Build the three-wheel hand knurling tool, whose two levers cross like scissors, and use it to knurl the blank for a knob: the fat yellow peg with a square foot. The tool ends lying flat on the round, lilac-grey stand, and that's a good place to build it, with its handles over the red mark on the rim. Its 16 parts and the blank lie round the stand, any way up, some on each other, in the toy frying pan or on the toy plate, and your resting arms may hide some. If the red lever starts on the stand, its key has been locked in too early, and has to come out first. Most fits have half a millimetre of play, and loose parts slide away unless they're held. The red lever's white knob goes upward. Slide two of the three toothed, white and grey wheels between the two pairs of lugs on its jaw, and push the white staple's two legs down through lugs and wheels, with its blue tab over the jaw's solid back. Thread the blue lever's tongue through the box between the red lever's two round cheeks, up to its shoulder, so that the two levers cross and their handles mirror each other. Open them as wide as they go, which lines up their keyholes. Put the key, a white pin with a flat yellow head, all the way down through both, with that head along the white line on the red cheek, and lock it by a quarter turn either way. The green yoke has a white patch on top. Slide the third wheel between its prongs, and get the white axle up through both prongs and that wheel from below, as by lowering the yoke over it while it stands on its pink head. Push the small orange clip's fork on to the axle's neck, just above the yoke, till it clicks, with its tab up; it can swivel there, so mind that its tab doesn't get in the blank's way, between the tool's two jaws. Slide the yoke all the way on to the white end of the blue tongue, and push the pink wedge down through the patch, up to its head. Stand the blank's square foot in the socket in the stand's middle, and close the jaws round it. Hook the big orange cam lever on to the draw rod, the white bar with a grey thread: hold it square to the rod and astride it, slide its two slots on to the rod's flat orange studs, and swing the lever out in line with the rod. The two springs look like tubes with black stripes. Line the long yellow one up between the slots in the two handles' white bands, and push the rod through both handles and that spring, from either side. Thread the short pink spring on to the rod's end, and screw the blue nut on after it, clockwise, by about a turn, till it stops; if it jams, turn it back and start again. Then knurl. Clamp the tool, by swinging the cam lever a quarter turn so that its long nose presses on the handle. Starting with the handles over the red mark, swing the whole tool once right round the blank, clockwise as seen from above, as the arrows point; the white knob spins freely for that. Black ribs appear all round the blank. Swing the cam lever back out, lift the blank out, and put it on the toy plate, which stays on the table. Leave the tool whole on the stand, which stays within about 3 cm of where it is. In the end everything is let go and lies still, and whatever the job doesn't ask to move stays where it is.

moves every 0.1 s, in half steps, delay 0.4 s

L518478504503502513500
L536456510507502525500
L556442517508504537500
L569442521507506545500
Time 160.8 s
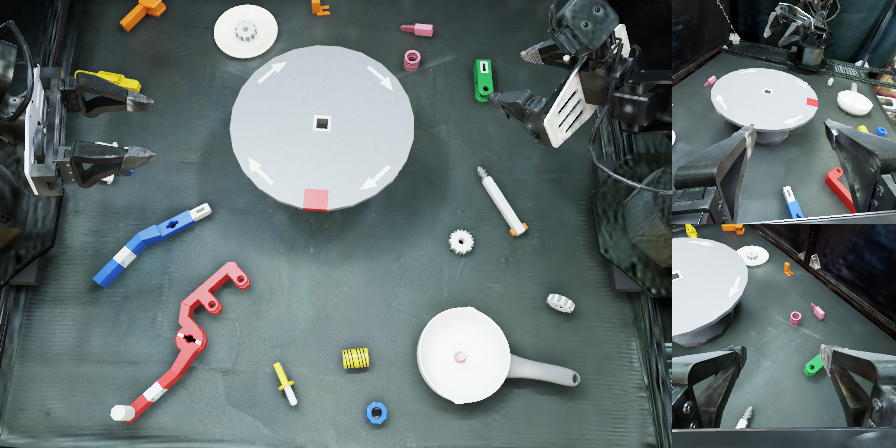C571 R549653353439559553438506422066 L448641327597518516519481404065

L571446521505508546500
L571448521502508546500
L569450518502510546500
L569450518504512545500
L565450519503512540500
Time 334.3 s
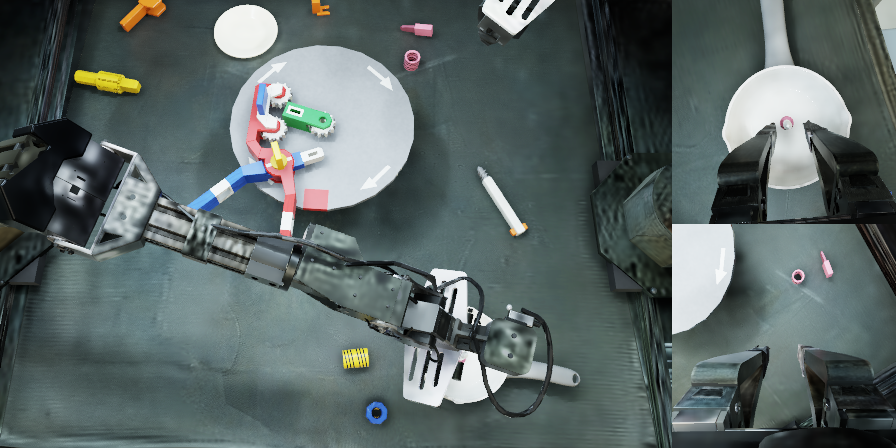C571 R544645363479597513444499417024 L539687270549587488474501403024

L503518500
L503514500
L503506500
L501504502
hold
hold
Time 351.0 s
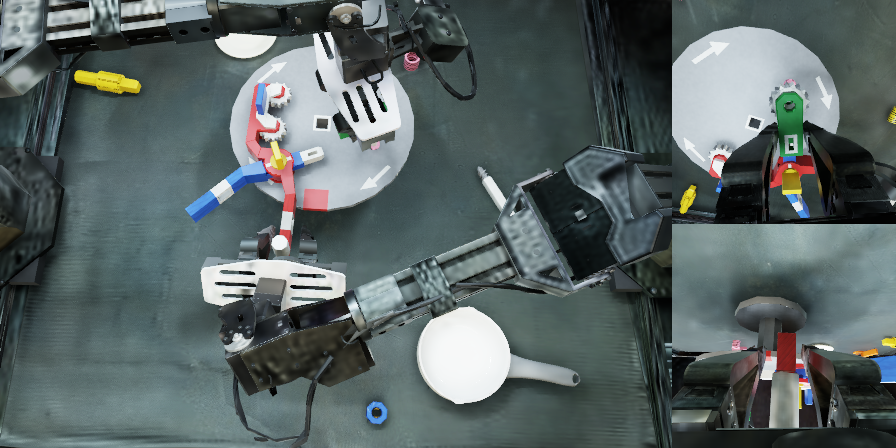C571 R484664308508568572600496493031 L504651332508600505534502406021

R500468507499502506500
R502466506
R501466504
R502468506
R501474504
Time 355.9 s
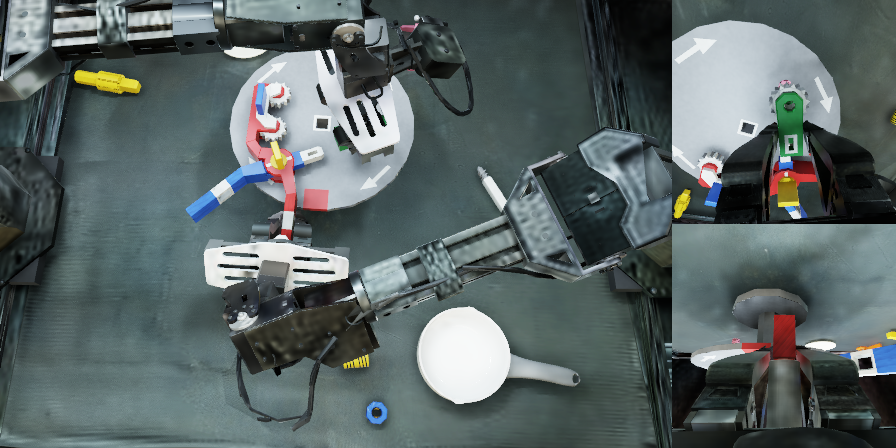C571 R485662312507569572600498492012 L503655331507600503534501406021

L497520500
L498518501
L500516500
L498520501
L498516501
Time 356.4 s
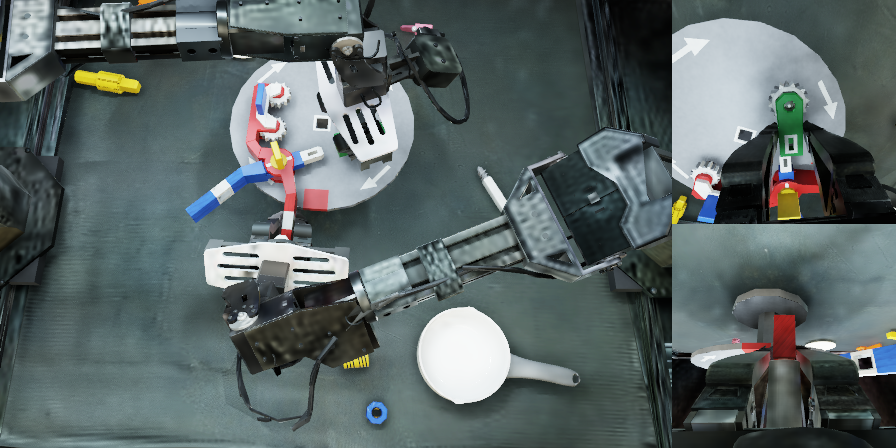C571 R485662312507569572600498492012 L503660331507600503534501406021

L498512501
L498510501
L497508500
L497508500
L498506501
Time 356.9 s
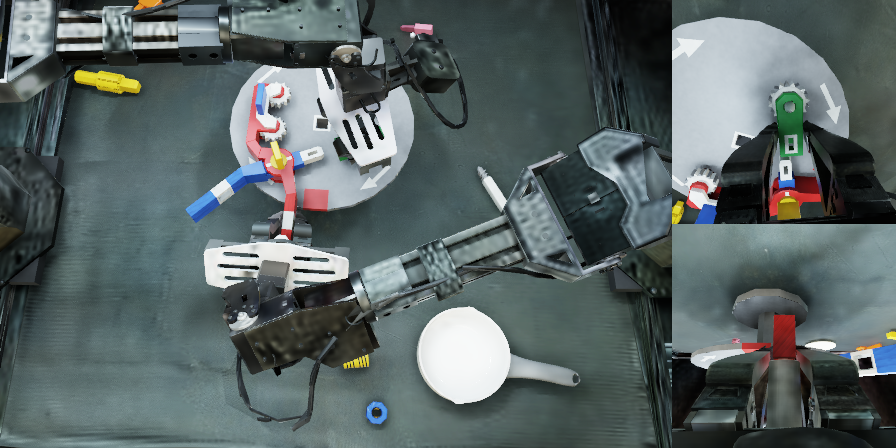C571 R485662312507569572600498492012 L504662331508600503534501406021

L498506501
L498504501
hold
hold
hold
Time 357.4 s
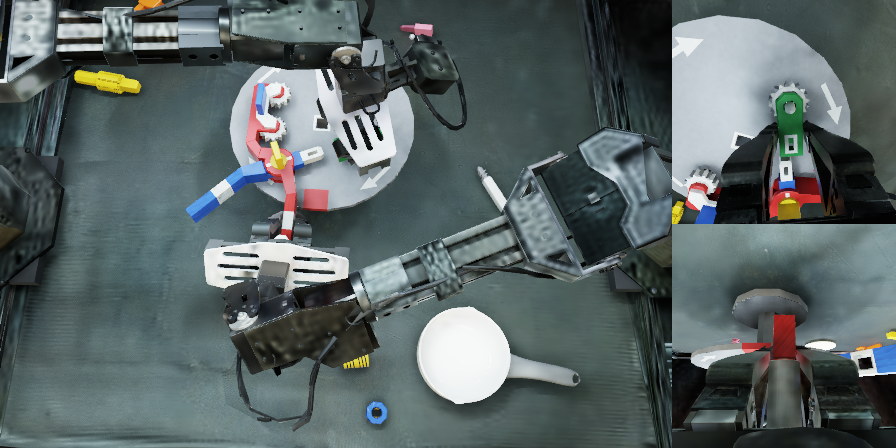C571 R485662312507569572600498492012 L503662331508600504534501406021

L500504500
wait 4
L494500502
L490496503502500499500
L485494504503500498500
L481494505503500498500
L487494503
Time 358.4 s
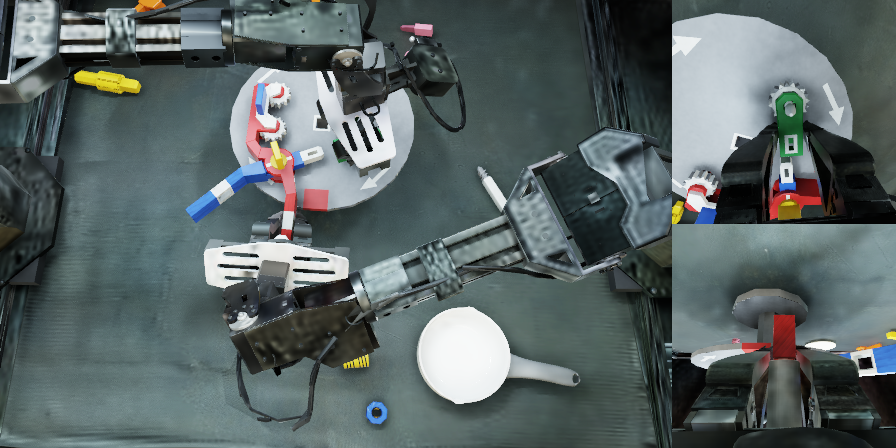C571 R485662312507569572600498492012 L503663331507600503534501406021

L492494503
L495494504
L496494501
L496492501
L496494501
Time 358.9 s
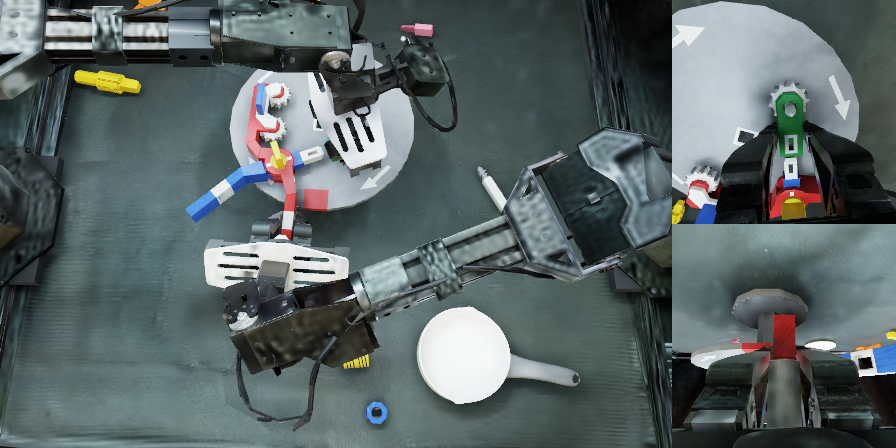C571 R485662312507569572600498492012 L501663332508600505534502406021

L498494501
L502494499
L500494500
L500494500
hold
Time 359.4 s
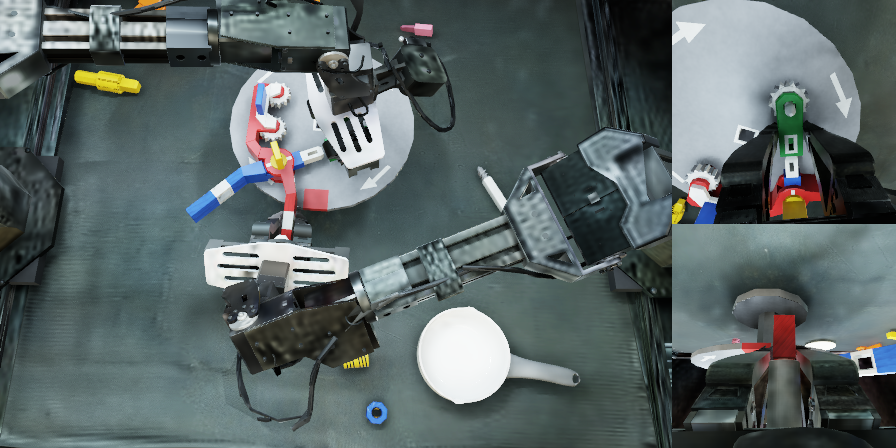C571 R485662312507569572600498492012 L500663332507600505534502406021

hold
hold
hold
L496500498
L493500498
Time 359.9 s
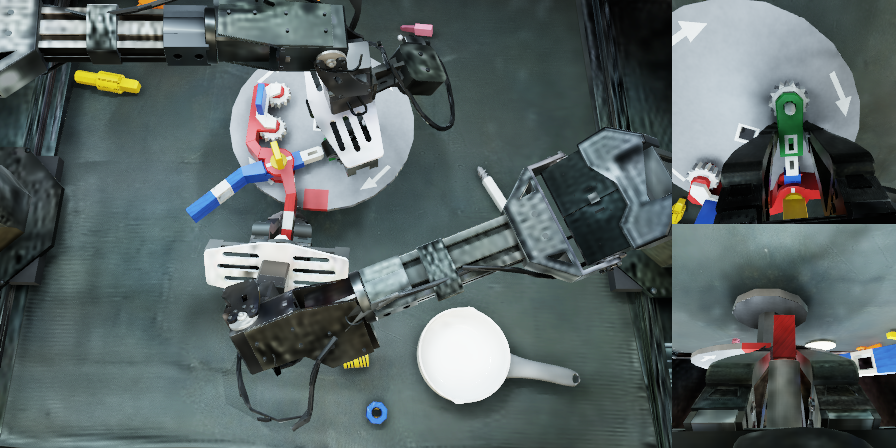C571 R485662312507569572600498492012 L500663332508600505534502406021

L489502496
L488500497
L486502495
L488502494
L487500493
L487500493
L492500493
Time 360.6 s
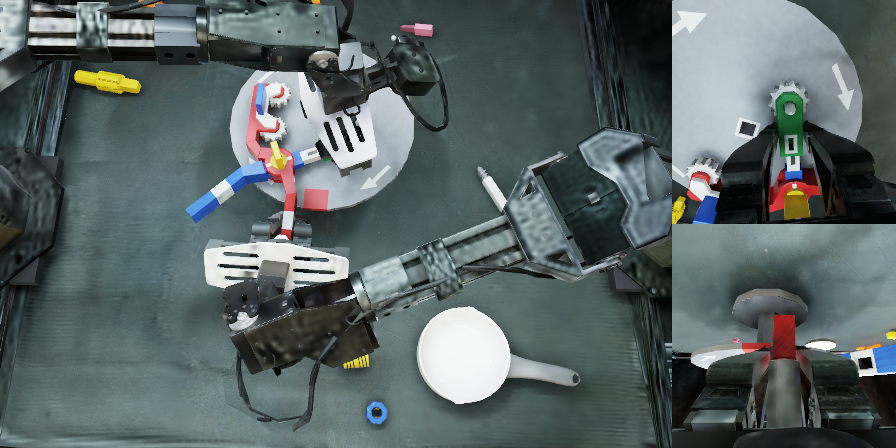C571 R485662312507569572600498492012 L498663331508600505534502406021

L496500495
L499498496
hold
L495500496500498500500
L488500494501496502500
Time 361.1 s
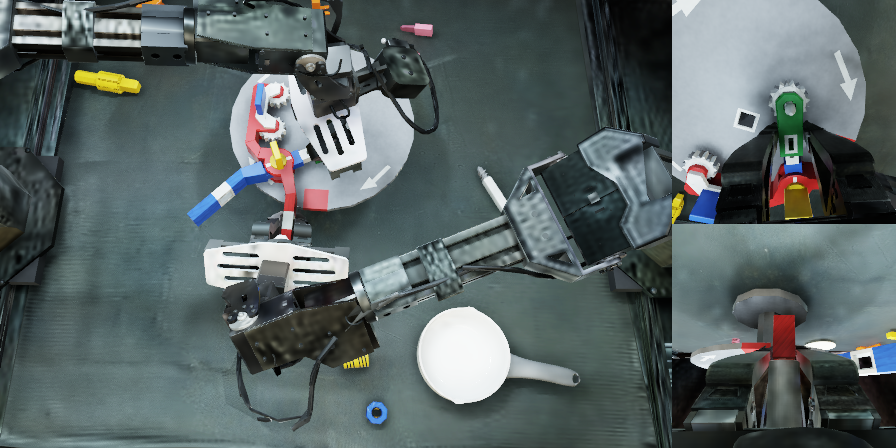C571 R485662312507569572600498492012 L496663331508600505534502406021

L485500494
L485498494500496500500
L482500493
L482500493500496500500
L489500496
L493500498
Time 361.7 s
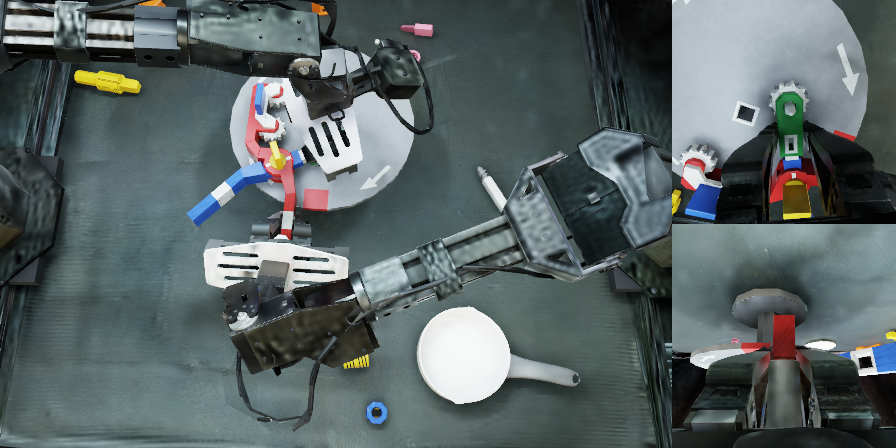C571 R485662312507569572600498492012 L494663330508600506536502407021

L496500498
L496500498
hold
hold
hold
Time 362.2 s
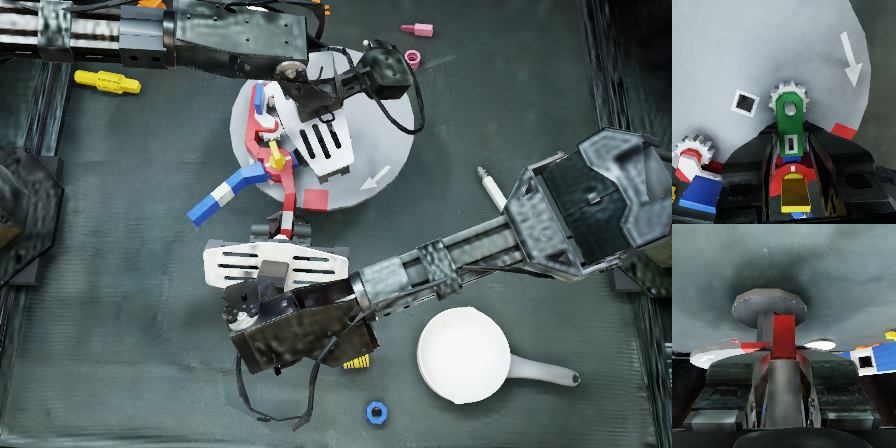C571 R485662312507569572600498492012 L492663330508599506538502408021

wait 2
L497500500500500503514
L499500498500500503512
L503502500500500500507
L507502502
L507502502
L505502504
L500474500
L497446500
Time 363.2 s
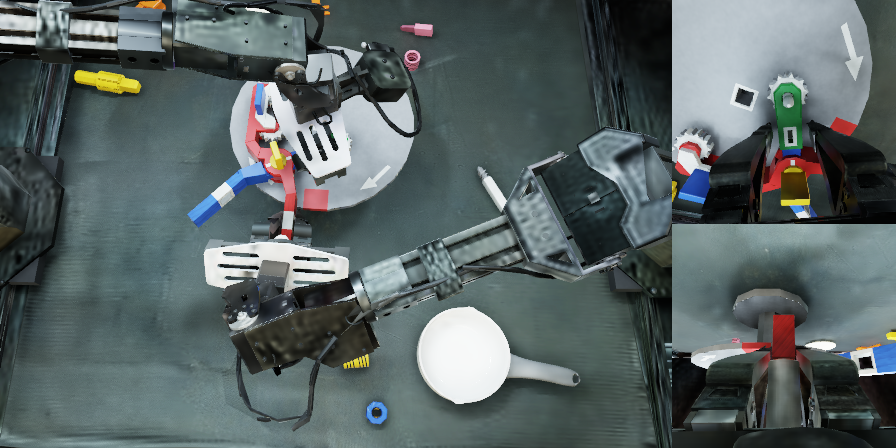C571 R485662311507569572600498492012 L491663329507600506538503407032

L496424505500508497500
L501412512502516493500
L499432548508544494500
L500454588515566496500
L498484625518576501500
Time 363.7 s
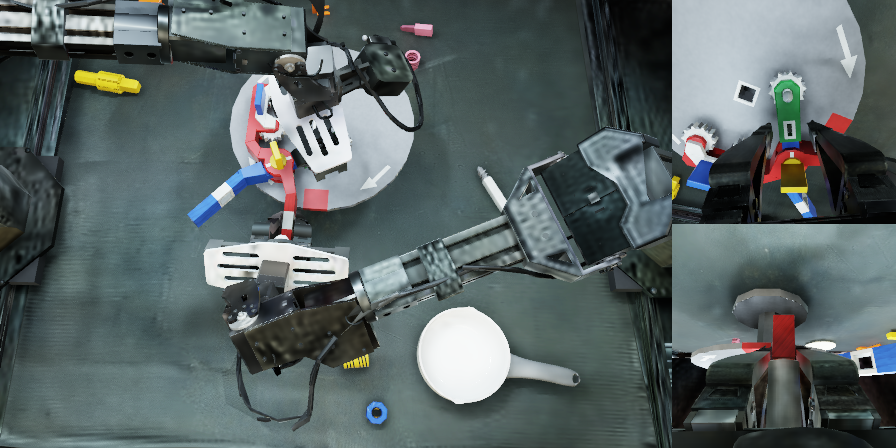C571 R485662311507569572600498492012 L491656329507600506536503407032

L497498641519578505500
L498518645517578509500
L499538647517578515500
L499550647515578516500
L496556646515578519500
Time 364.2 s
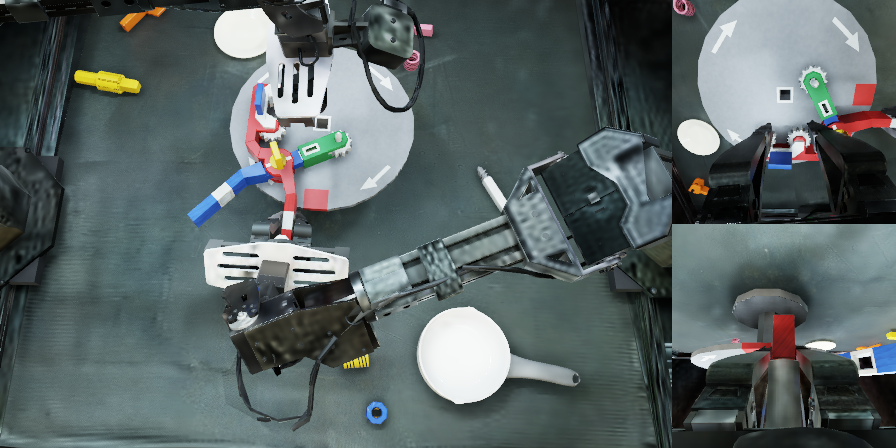C571 R485662311507569572600498492012 L490647346512599510485512402032

L495562645512576519500
L495568642510576520500
L495576635507574520500
L495582625506570521500
L494582600503558518500
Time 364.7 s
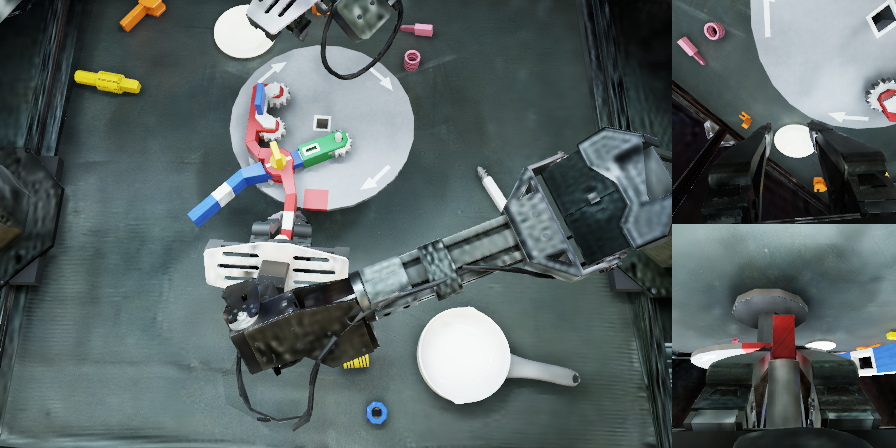C571 R485662311507569572600498492012 L490657376508599515426516435032

L495582579501548517500
L496570554500534513500
L496560534497524510500
L496536518498512507500
L496518508
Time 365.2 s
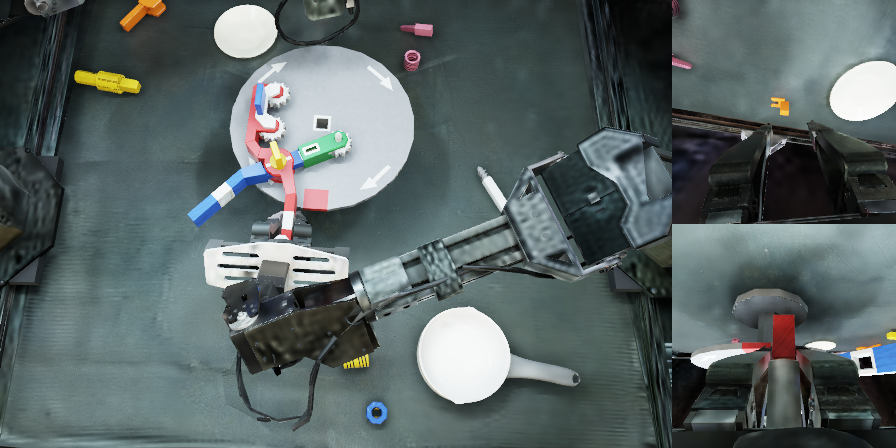C571 R485662311507569572600498492012 L489671400502599516402506480032

L495508504
L495504504
L494504505
L497506502
L497502502
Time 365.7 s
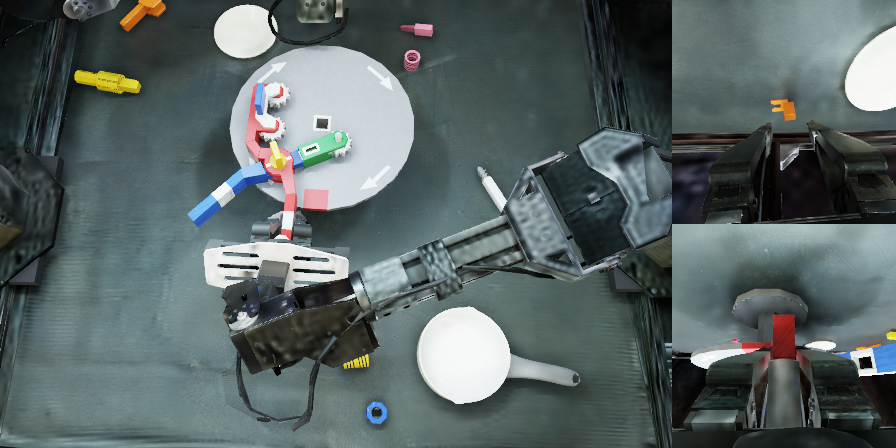C571 R485662311507569572600498492012 L489680405499599516400500494032

L495502504
L495502504
hold
hold
hold
hold
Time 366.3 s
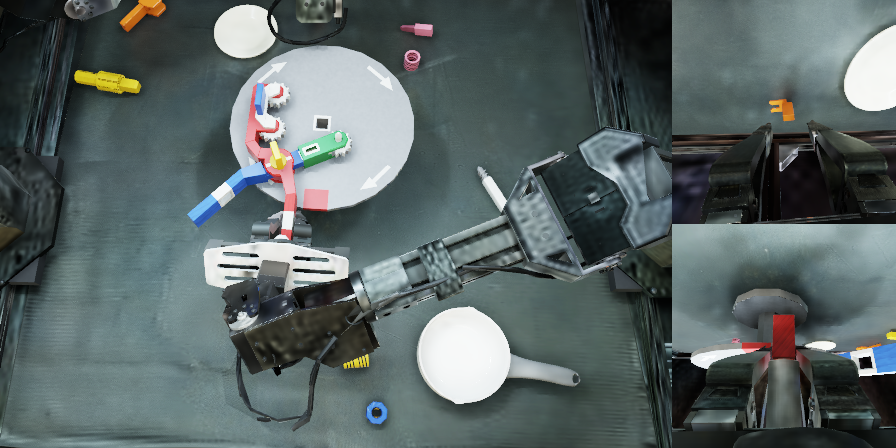C571 R485662311507569572600498492012 L488680406499599515400500494032

L499512506499498498500
L498522514499494498500
L497530512
L499526511
L502524506
L502526503
L500520503
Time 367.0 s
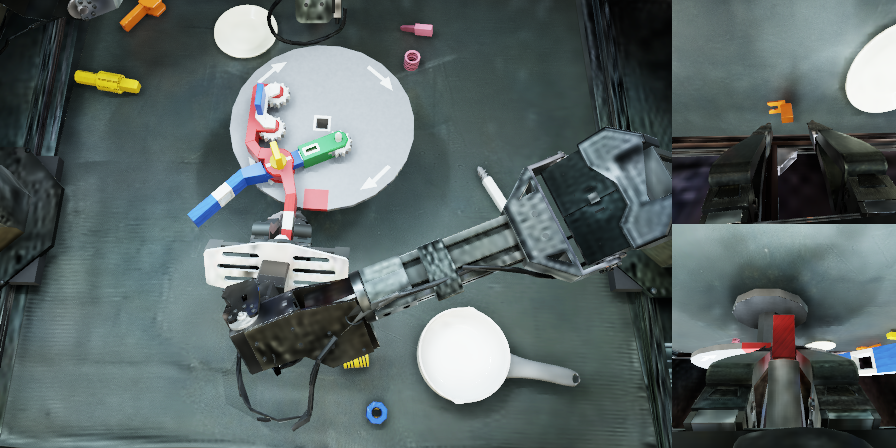C571 R485662311507569572600498492012 L488684407498599514400499492032

L498512501
L497506500
L499506498
L497504500
L498504497
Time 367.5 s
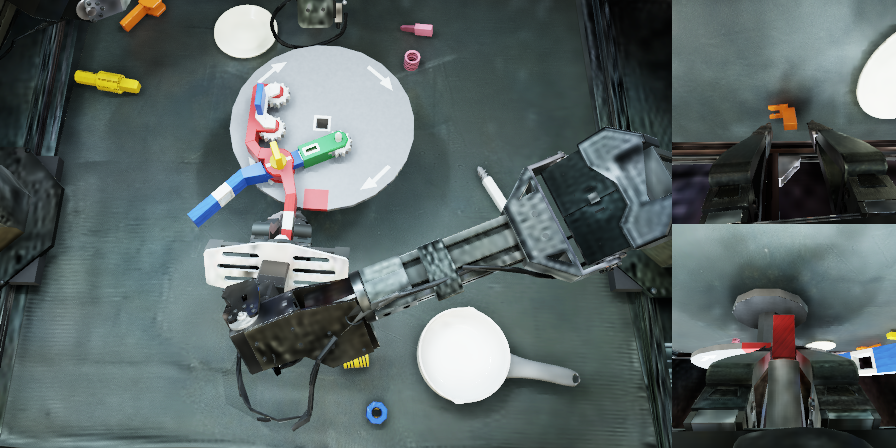C571 R485662311507569572600498492012 L488687408499599515400500492032

L498504497
hold
hold
hold
hold
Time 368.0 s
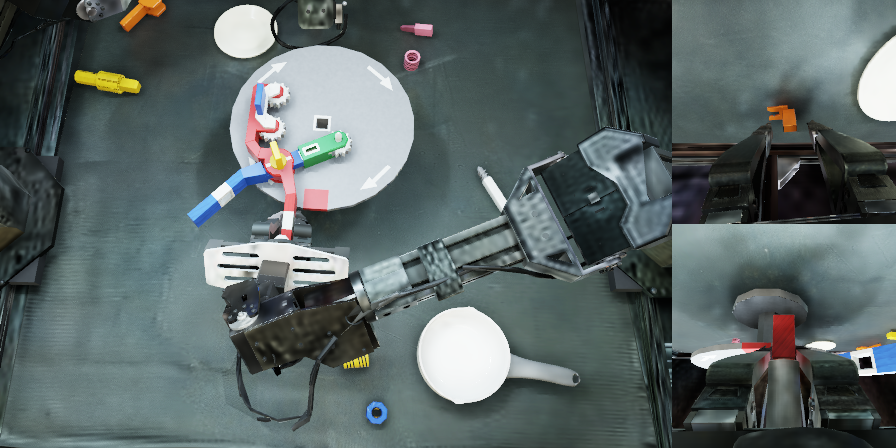C571 R485662311507569572600498492012 L488688408499599515400500491032

hold
L502496499
L502492499
L500496497501502502467
L502496496500502500467
L502496499500500500482
L502494499500500500489
L502494499500500500489
L500496497500500500489
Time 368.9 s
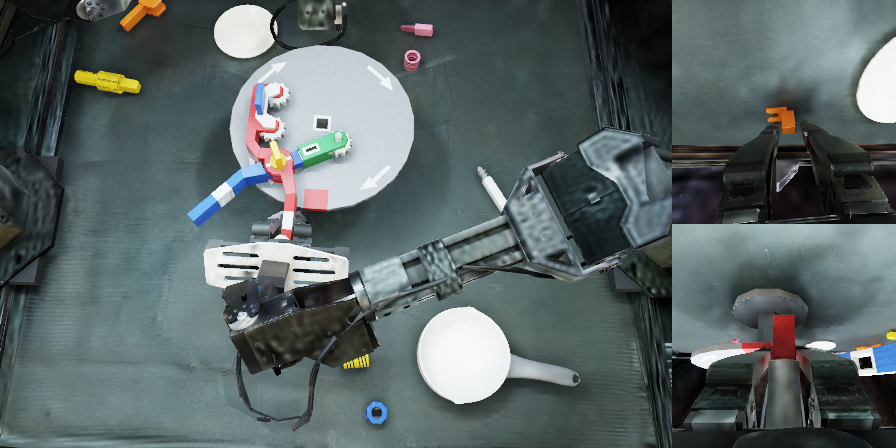C571 R485662311507569572600498492012 L488688408499599514400500491012

L503494500
L503496498
L503494500
L503496500
L503496500
L503496500
L503496500
L501496502
hold
L501496502
L501496502
hold
L501496502
hold
hold
L502496499
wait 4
L498482494
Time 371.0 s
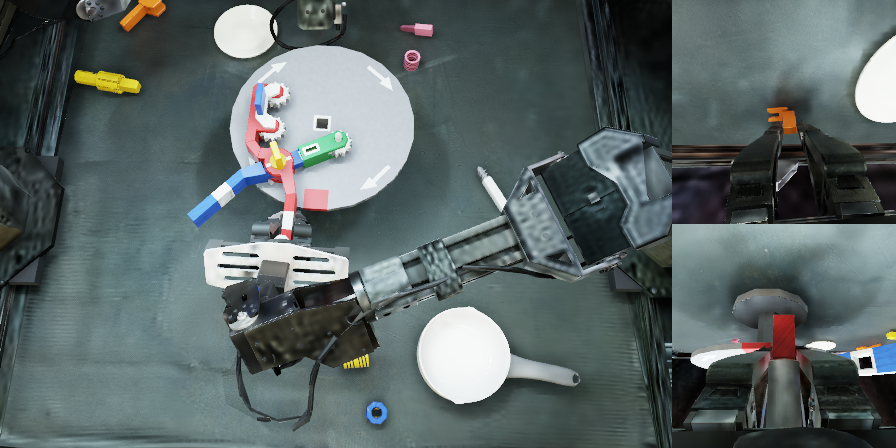C571 R485662311507569572600498492012 L488688408499599514400500491012

L493462488
L495444481500486497490
L497436477501470492490
L504434459499448486490
L510432450495432481490
L514440439493424480490
L517446434490422480490
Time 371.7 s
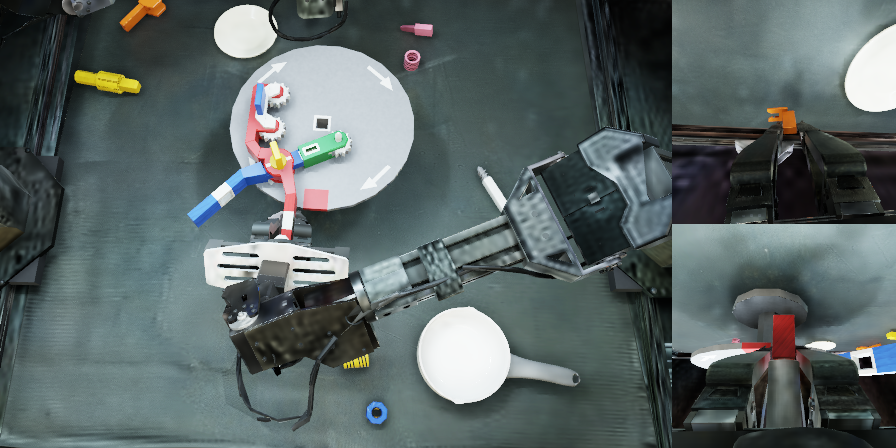C571 R485662311507569572600498492012 L488677407501599516402504481012

L517456429487422483490
L517458429487422483490
L518464428485422484490
L518466428485422484490
L517470427482422486490
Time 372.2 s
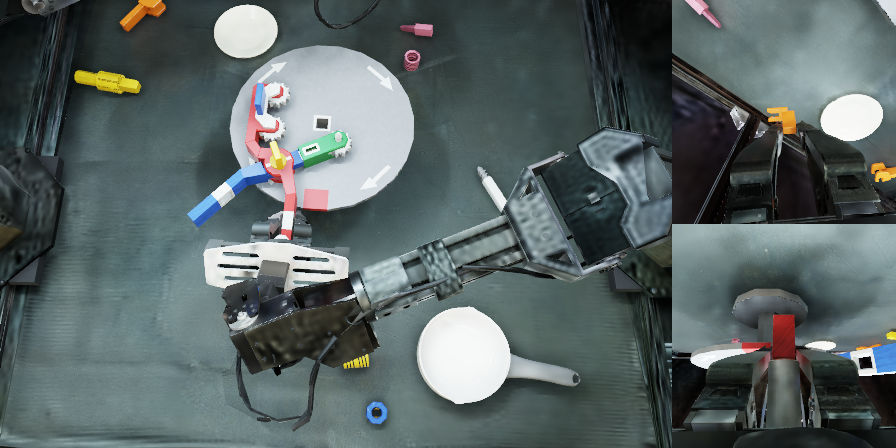C571 R485662311507569572600498492012 L492661395508598516433517427012

L520470427482422486490
L520474427481422489490
L522470430481422489490
L522470430480422490490
L524472429480422490490
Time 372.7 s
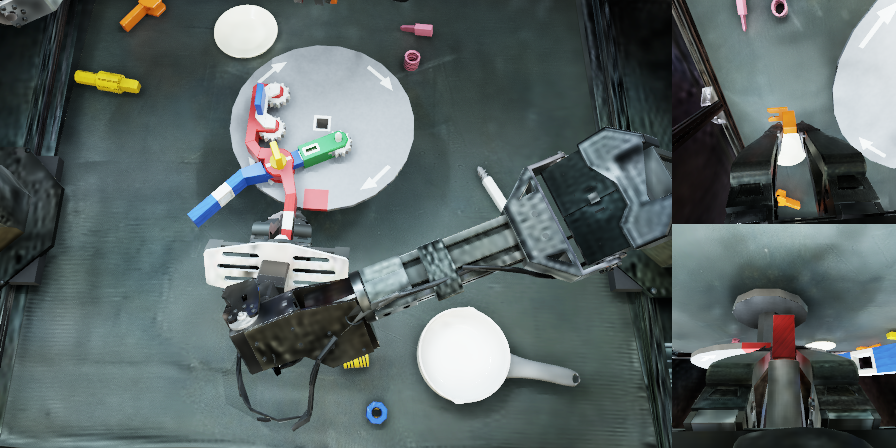C571 R485662311507569572600498492012 L496652380513599511495512401012

L522478427480422493490
L521480429478422494490
L521484429478422497490
L519486430479422499490
L518492431478422501490
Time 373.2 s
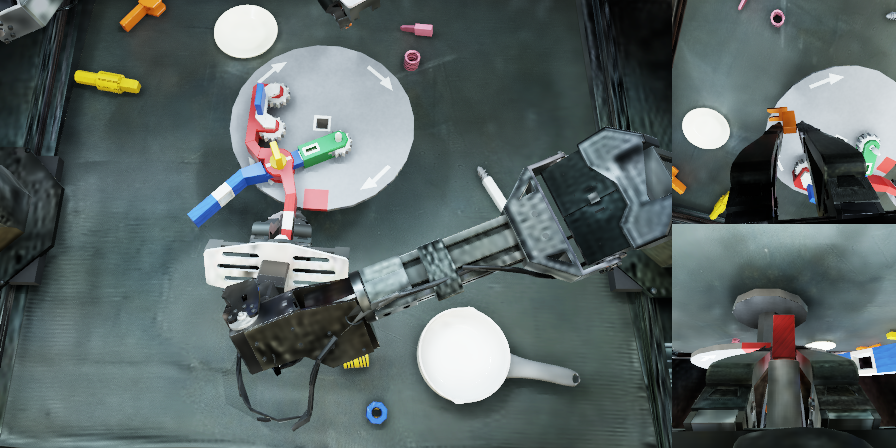C571 R485662311507569572600498492012 L501645365515599506559496419012

L518498431478422504490
L516506432479422509490
L514516436479424511490
L509534443479432516490
L506550452480438520490
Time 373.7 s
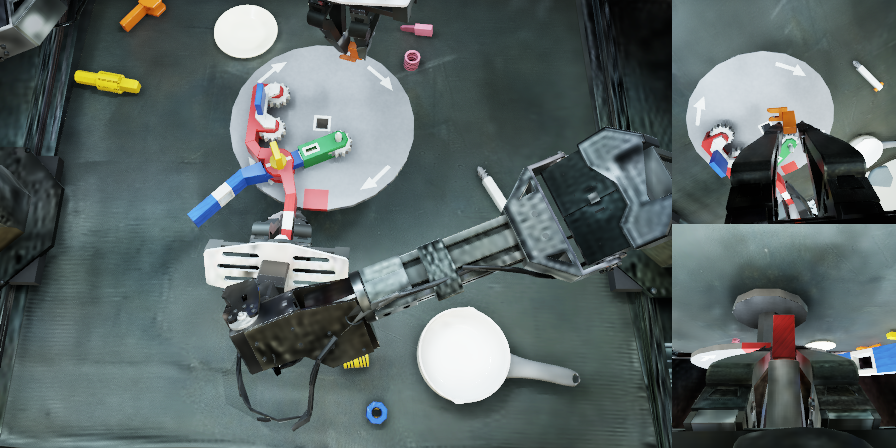C571 R485662311507569572600498492012 L505641350515599499596485475012

L501554469487456520490
L500556480492470519490
L497554490495482516490
L494556492497488515490
L492556496497496512490
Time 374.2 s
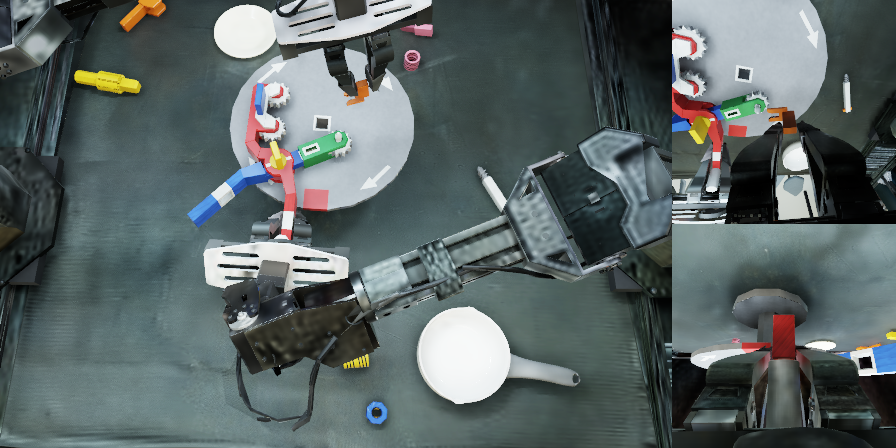C571 R485662311507569572600498492012 L506642339511599491595492530012

L492558496497498510490
L494548495499500508490
L496536498499500506490
L494526499499500506490
L496522498
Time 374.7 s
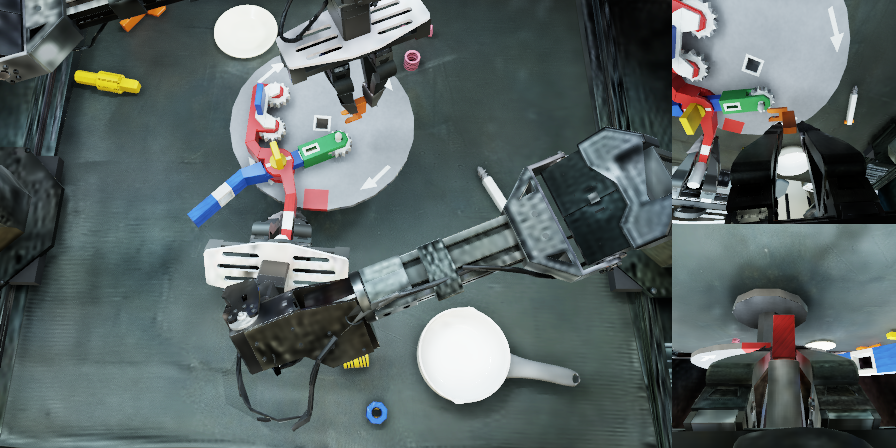C571 R485662311507569572600498492012 L505648337506599490592498539012

L495520496499502506490
L496518498499502506490
L496516498
L499514498
L498514501
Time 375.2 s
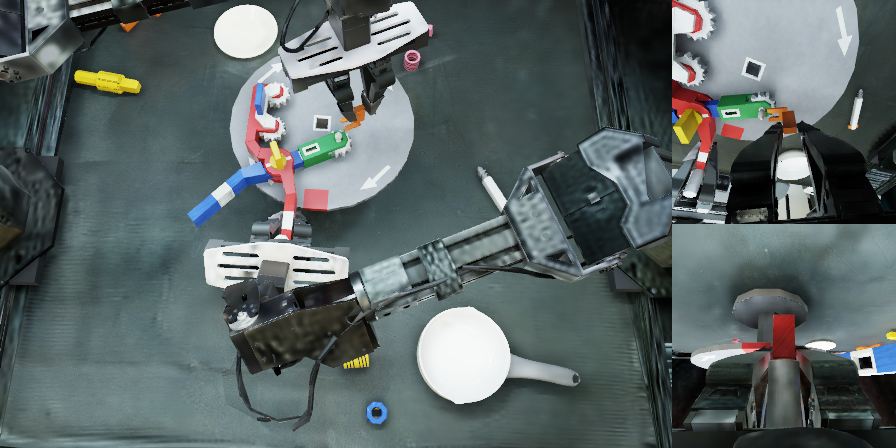C571 R485662311507569572600498492012 L505650337506599489592499539012

L500512500
L500508500
L500504500
hold
hold
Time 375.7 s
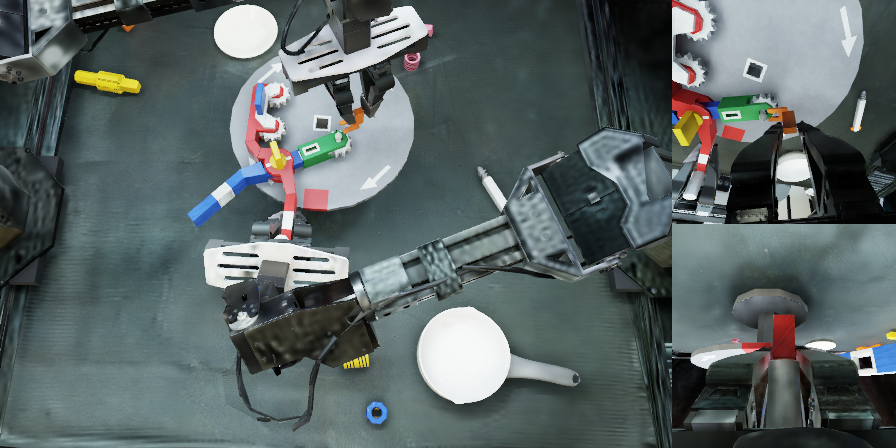C571 R485662311507569572600498492012 L505652337504599489592500539012

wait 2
L502502496499500498490
L504502492496498498490
L502506493
L501508494
L499508496
hold
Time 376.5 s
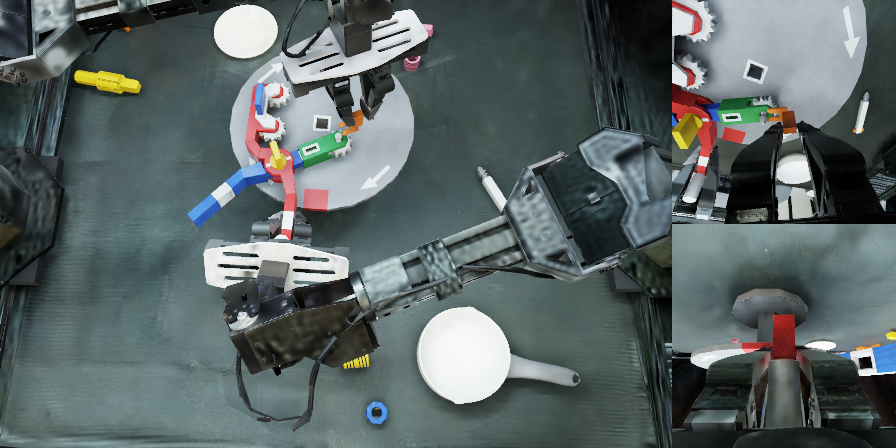C571 R485662311507569572600498492012 L505652337504599489592501539012

hold
hold
hold
hold
L500494500
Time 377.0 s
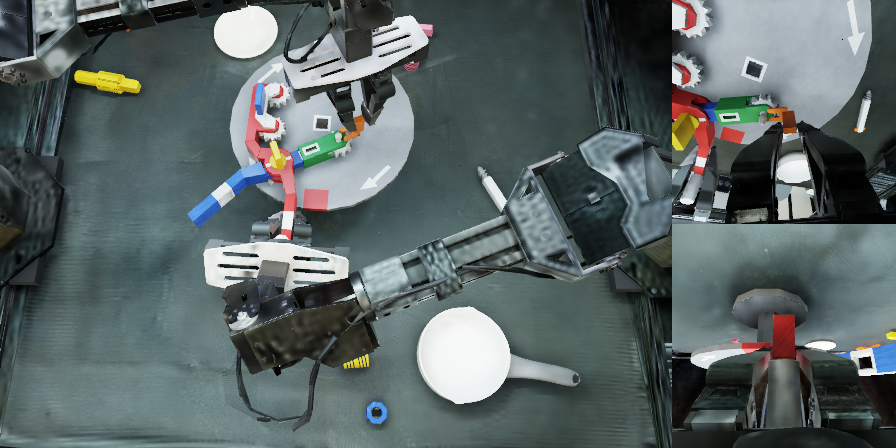C571 R485662311507569572600498492012 L505654336504599488592501539012

L500496500
L500496503
L498498501
L499502498
L496502498
L494502495
L490502493
L488504491
L488502494
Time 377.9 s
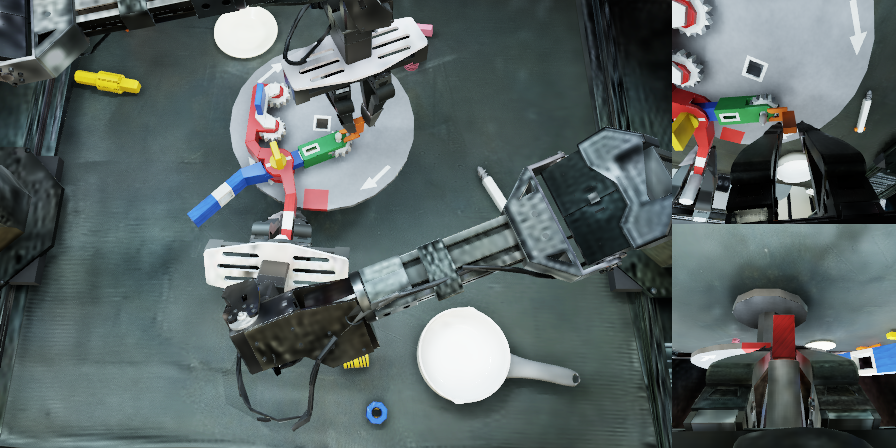C571 R485662311507569572600498492012 L505654335504599487592501539012

L488502491
L488504491
L488504491
L491504494
L494504495
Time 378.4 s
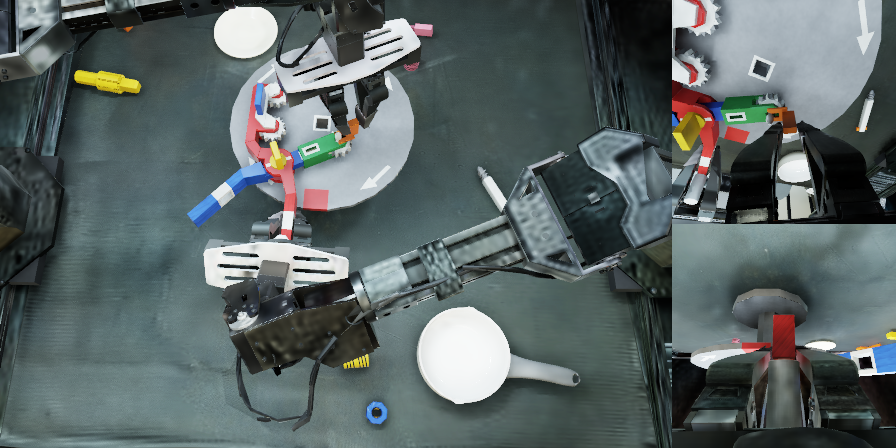C571 R485662311507569572600498492012 L503654335505599487592500540012

L496504498
L496504498
L496506498
L498502497
L498502497
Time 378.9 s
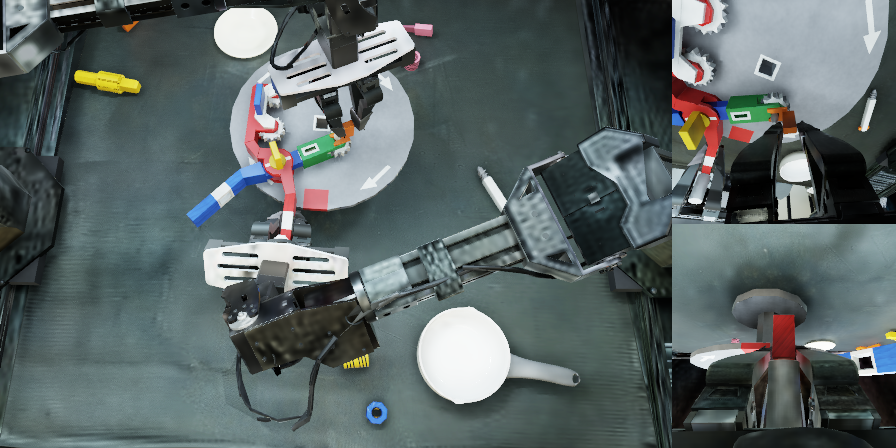C571 R485662311507569572600499492012 L502654334505599487592500540012

L498502497
hold
L498502497
hold
L502500499
L503502500
L503502500497502500514
hold
L504502499
L506502505500500497492
L508502507500500497491
L506502508502498499494
L505500506
L504498505
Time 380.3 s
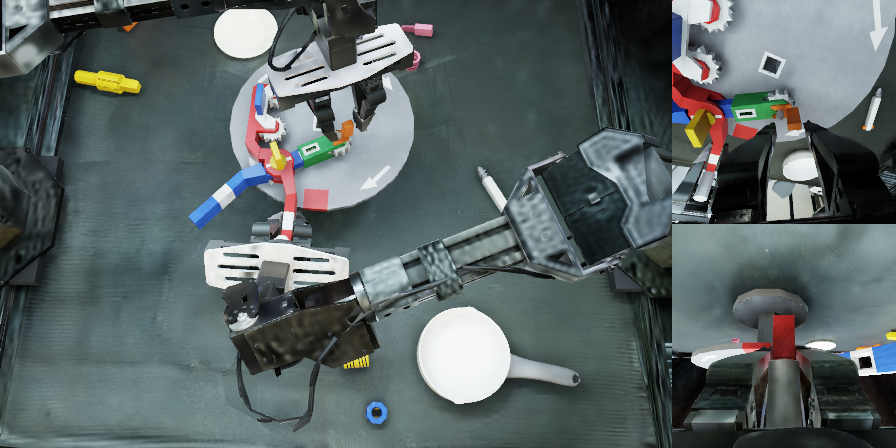C571 R485662311507569572600498492012 L501654333504599486592502539021

L502496503
L504492502
L502488503
L500492500
L500494500
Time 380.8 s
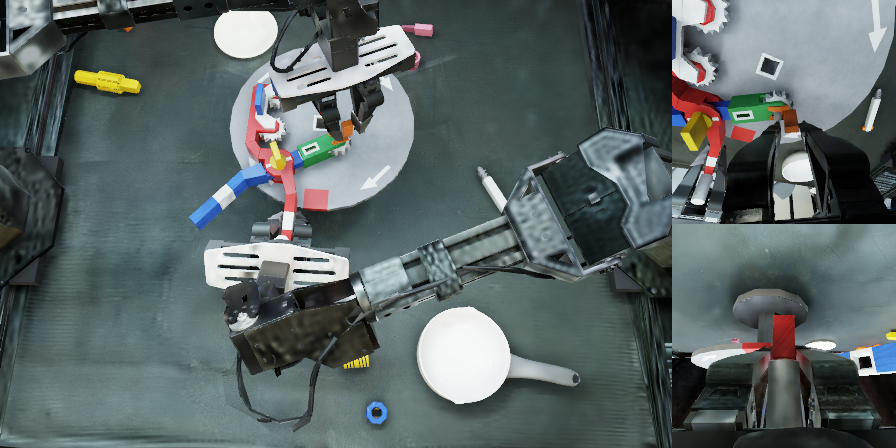C571 R485662311507569572600498492012 L502655333504599487592501539016

hold
hold
L501496502
hold
hold
